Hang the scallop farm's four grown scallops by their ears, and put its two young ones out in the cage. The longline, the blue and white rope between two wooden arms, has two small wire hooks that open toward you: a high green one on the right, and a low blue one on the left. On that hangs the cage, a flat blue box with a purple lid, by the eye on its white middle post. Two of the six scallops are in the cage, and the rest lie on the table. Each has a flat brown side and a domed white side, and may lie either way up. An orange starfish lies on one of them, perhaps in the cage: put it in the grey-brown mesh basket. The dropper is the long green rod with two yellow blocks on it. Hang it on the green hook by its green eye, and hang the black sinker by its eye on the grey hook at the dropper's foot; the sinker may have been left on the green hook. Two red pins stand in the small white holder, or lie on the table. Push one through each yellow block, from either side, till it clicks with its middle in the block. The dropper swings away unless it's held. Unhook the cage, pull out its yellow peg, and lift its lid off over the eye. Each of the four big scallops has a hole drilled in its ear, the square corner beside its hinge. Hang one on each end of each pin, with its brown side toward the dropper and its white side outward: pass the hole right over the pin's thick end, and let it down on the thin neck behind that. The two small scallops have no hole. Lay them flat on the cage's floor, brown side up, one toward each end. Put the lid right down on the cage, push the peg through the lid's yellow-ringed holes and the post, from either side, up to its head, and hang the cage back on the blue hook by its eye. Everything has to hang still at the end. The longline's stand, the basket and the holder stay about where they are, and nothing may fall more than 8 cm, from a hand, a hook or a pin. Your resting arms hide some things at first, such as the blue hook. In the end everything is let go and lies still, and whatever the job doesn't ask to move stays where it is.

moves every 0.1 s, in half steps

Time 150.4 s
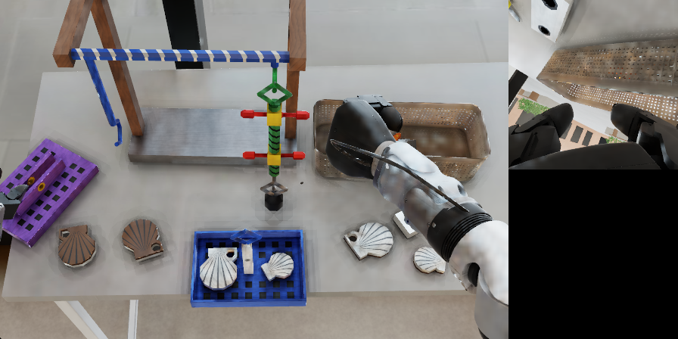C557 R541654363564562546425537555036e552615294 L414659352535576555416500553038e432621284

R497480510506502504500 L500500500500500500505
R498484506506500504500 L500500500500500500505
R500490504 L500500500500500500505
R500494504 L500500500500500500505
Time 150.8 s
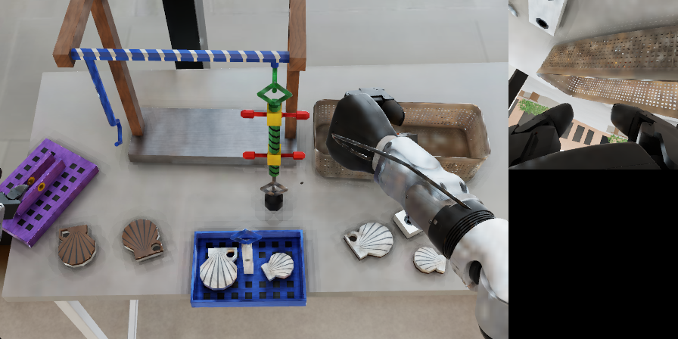C557 R541652364563561547425534556036e553615294 L414659352535576555416500553038e432621284

L500500500500500500505
L500500500500500500505
L500500500500500500505
L500500500500500500505
R500508502 L500500500500500500505
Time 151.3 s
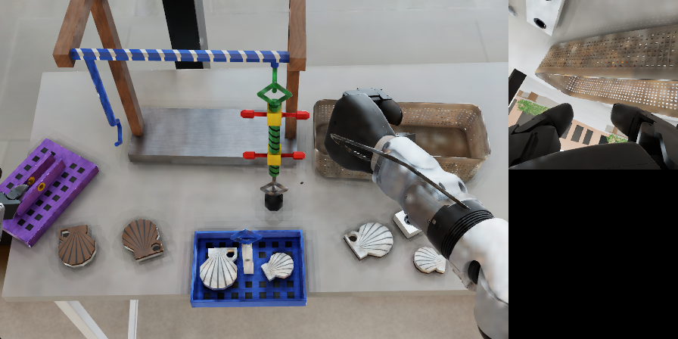C557 R540652364562562548424534555036e552615294 L414659352535576555416500553038e432621284

R500516504 L500500500500500500505
R500522506 L500500500500500500505
R506526504 L500500500500500500505
R510524502 L500500500500500500505
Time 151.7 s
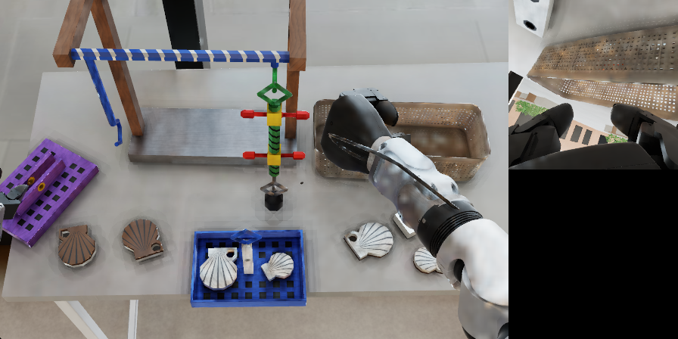C557 R539654366561562549423532555036e549616295 L414659352535576555416500553038e432621284

R508524500 L500500500500500500505
R506524500 L500500500500500500505
R508526502 L500500500500500500505
R508520500 L500500500500500500505
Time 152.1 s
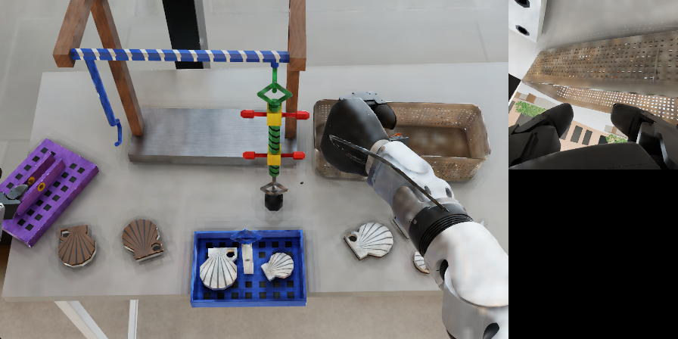C557 R539657367561562549423532556036e546618295 L414659352535576555416500553038e432621284

R508514498 L500500500500500500505
R508510496 L500500500500500500505
R506512494 L500500500500500500505
R504512494 L500500500500500500505
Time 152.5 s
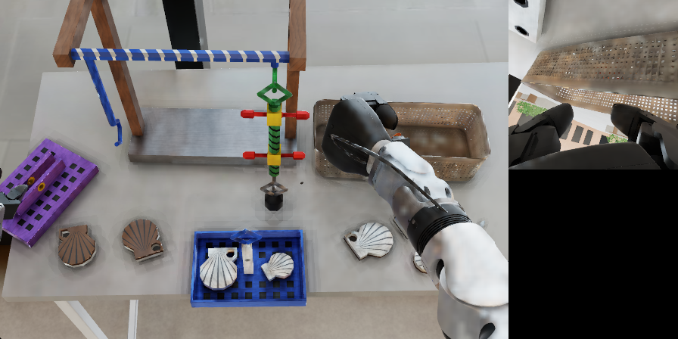C557 R540657367562562548424532556037e545618295 L414659352535576555416500553038e432621284

R504510496 L500500500500500500505
R504506498 L500500500500500500505
R502504498 L500500500500500500505
L500500500500500500505
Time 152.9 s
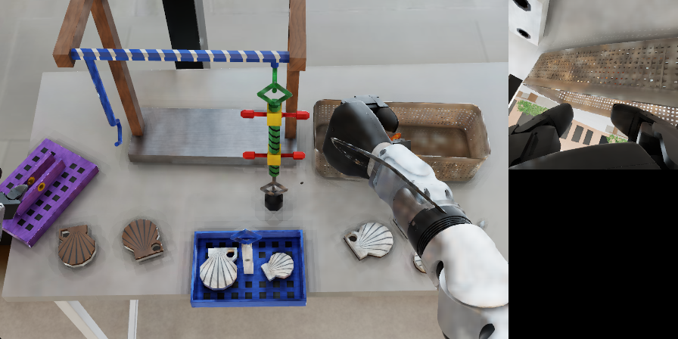C557 R540658366562562548424533556037e545619295 L414659352535576555416500553038e432621284

L500500500500500500505
L500500500500500500505
L500500500500500500505
R502486496500506504492 L500500500500500500505
R502470492500510510492 L500500500500500500505
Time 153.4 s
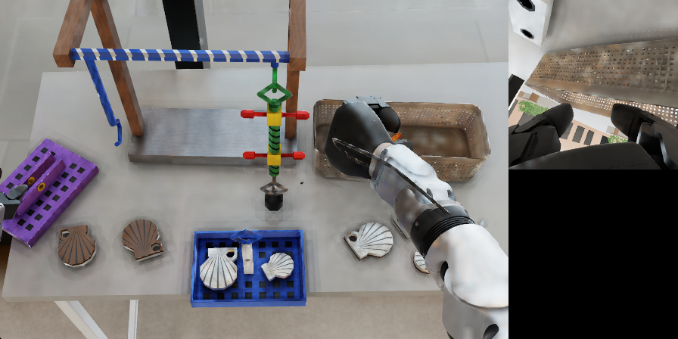C557 R542657366564562546425534557036e547618295 L414659352535576555416500553038e432621284

R496472492503516520500 L500500500500500500505
R488480495503520530500 L500500500500500500505
R496490498504528534500 L500500500500500500505
R504494498504532536500 L500500500500500500505
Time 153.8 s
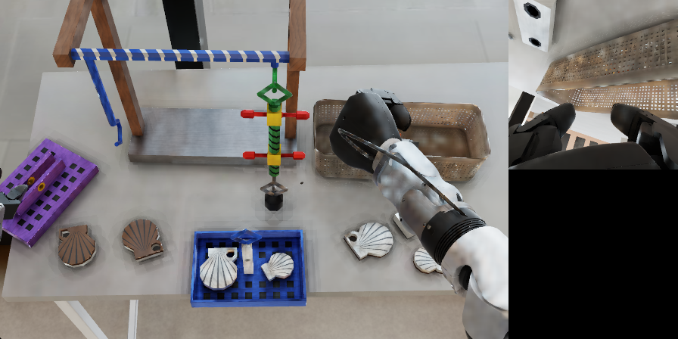C557 R542655364560570539430523567034e551618294 L414659352535576555416500553038e432621284

R506498500504534538500 L500500500500500500505
R504498500504532538500 L500500500500500500505
R504496500504532538500 L500500500500500500505
R506498498504534538500 L500500500500500500505
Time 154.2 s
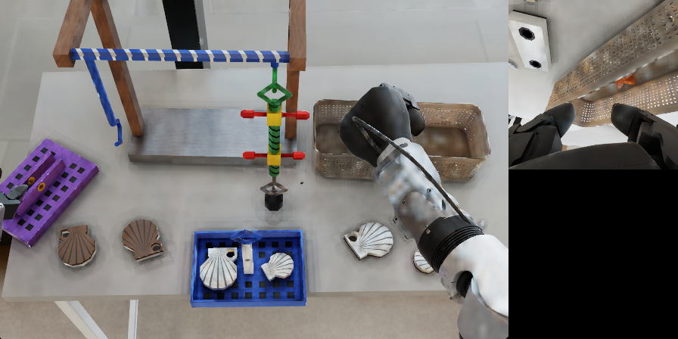C557 R544656364552580529441509580034e551620293 L414659352535576555416500553039e432621284

R504498498504534538500 L500500500500500500505
R502498498506532538500 L500500500500500500505
R506498498504532536500 L500500500500500500505
R506498498504532536500 L500500500500500500505
